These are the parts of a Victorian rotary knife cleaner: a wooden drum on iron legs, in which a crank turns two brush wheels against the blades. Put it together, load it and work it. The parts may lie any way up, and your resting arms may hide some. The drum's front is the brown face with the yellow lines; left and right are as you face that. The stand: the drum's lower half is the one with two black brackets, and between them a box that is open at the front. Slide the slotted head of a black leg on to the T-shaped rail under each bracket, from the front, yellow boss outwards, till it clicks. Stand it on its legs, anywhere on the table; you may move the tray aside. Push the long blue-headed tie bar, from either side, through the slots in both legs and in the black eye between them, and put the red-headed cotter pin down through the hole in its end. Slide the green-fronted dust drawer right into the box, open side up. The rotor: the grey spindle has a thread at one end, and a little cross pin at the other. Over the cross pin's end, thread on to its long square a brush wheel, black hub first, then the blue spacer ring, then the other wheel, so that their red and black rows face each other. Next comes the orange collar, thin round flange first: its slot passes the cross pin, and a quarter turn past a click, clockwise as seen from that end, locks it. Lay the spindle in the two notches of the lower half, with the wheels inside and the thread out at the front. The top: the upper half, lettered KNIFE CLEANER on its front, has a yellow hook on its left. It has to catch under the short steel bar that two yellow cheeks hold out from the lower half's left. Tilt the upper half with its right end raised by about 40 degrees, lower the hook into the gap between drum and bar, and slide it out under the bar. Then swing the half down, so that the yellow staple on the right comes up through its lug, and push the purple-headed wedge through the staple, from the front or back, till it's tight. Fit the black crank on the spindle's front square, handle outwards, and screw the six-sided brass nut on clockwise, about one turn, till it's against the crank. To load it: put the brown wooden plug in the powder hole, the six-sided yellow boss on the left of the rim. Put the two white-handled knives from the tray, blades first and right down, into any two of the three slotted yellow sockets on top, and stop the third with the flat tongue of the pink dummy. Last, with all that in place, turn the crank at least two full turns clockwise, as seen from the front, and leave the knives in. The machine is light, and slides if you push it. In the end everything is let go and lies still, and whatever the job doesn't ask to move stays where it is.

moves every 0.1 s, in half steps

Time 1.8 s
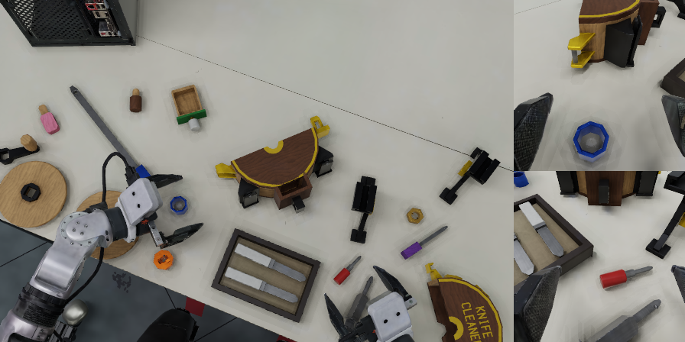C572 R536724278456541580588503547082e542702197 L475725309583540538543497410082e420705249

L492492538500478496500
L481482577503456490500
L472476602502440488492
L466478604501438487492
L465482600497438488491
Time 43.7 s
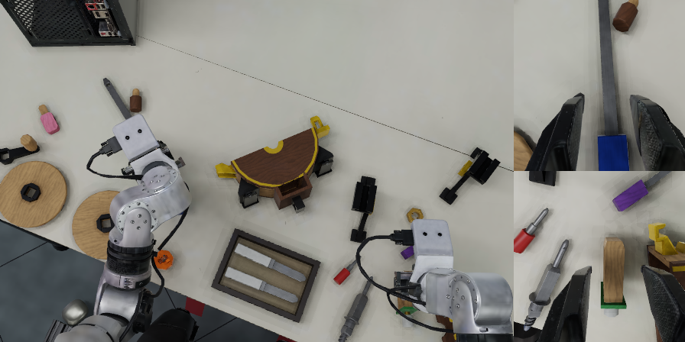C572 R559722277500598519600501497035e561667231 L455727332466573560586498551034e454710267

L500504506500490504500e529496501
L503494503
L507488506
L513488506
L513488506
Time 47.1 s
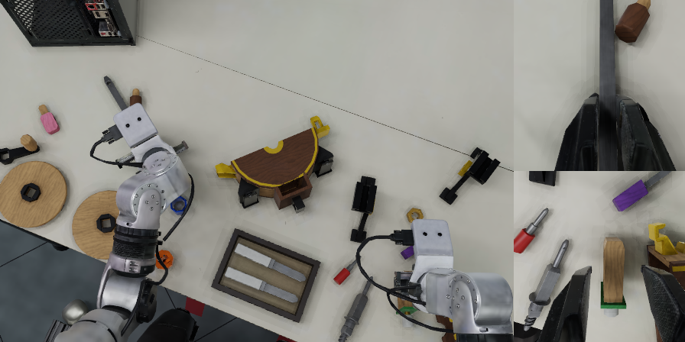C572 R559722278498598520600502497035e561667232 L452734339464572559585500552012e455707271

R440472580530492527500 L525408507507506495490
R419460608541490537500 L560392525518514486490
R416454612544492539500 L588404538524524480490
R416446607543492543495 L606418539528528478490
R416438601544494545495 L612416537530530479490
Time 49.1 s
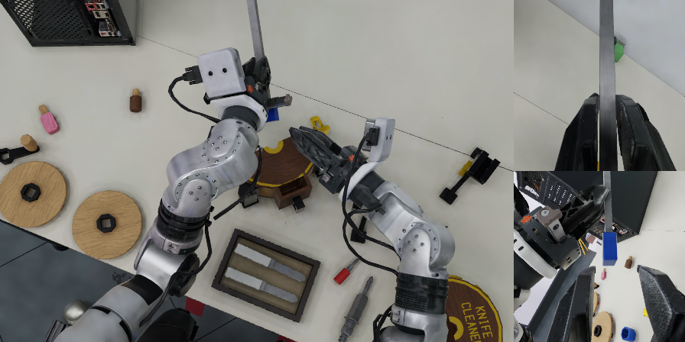C572 R514686325429509570545582535029e547684250 L503682349521535591589455497012e471693280

R488494498 L508488499
R491496499 L506490500
R493496499 L504494500
hold
hold
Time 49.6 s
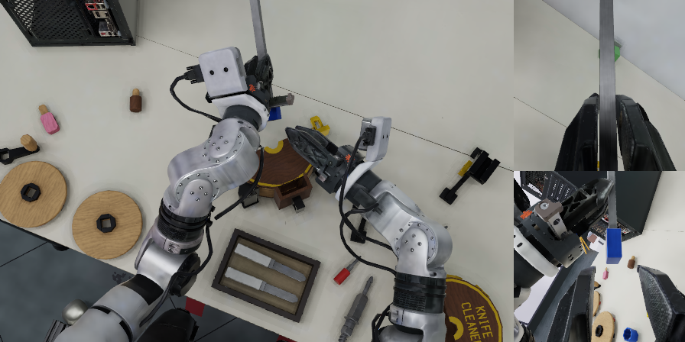C572 R513685325428508569544582537029e546684250 L504680349522533592589454496012e471692280

hold
hold
R483502516
R467504531498498501500
R466506538
R477512533
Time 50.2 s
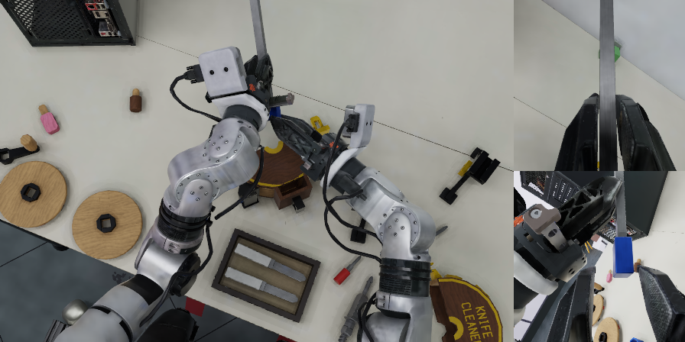C572 R507685330427507568543582537029e542682254 L504680349522533592589454496012e471692280

R484510526
R487508520
R491506516
R490506513
R495504509
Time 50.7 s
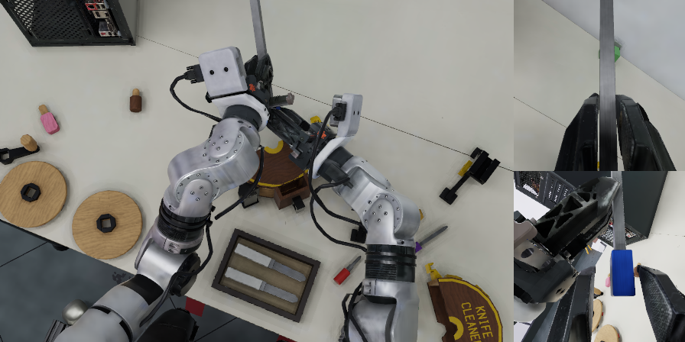C572 R504686334427508568543583536029e539680258 L504680349522533592589454496012e471692280

R500504504
R501502502499500498471
R500502500499500498471
R498500501499498498486
R498498501501498497487
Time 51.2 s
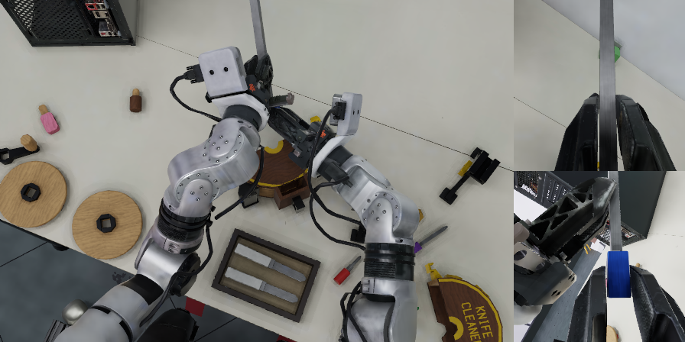C572 R504687334427508568543583536014e538679258 L504680349522533592588454496012e471692280

R498500501500500500487
hold
hold
hold
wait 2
L502500499500502500520
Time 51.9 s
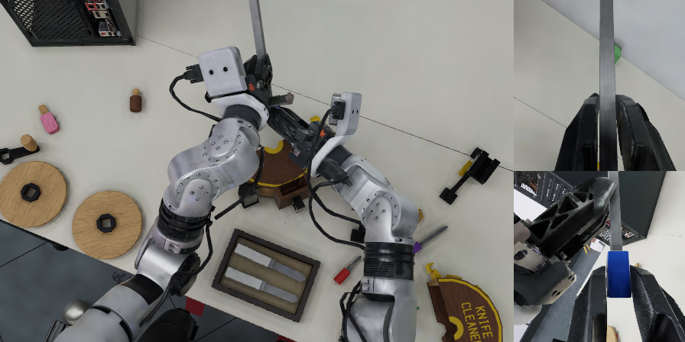C572 R504687334428509568544582536014e538679258 L504680349522533592589454496014e471692280

L502500499500502500520
L497496486500500500515
R500492500 L489494472
R502490499 L488492464
R502492499 L487494462
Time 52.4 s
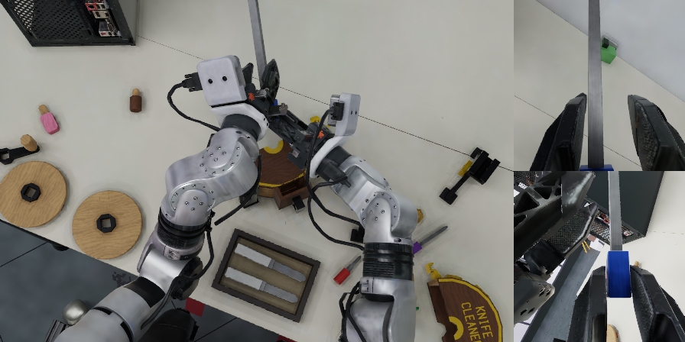C572 R503687334427509568544583535014e538680258 L504677345523532592588454494031e472693278

R502494499 L485496463
R504496500 L484496461
L488502475
L492506490
L494512500
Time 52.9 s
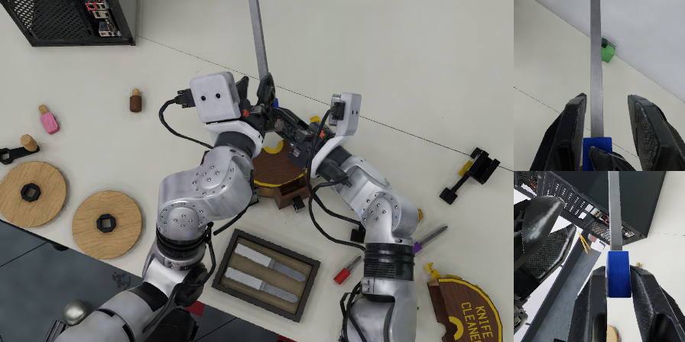C572 R504687334427509568543583536014e538679258 L502675339523531592588453493031e473695277

L494514500494498502500
L494514500
L496512501
L498510501
L498508501
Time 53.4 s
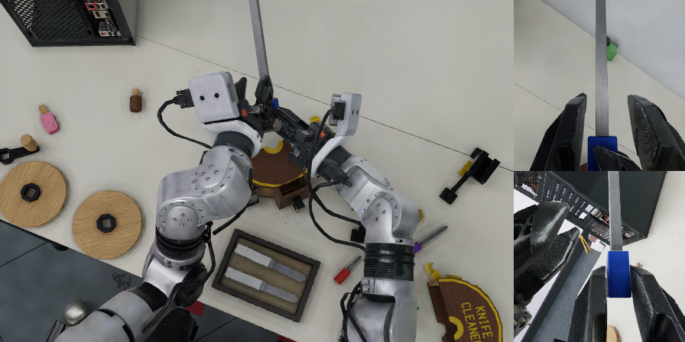C572 R504687334427508568543583536014e538680258 L502676339522533592589454495031e473695277

L498506501
hold
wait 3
R483526483499500477490 L463500515
R466550469497500454490 L423500529
R450558456497498439490 L410496534
